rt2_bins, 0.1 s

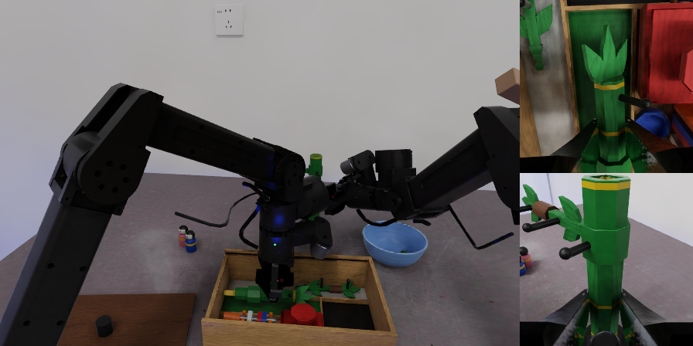R 518 -35 145, 53 81 -26, 84 -55 -1, 24. L 304 35 46, 4 2 -100, -100 -8 -5, 20. Camera -195 -17 478, 92 14 -38, 15 -99 0

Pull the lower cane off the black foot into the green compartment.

0 128 128 128 128 128 128 216 128 128 128 128 128 128 235
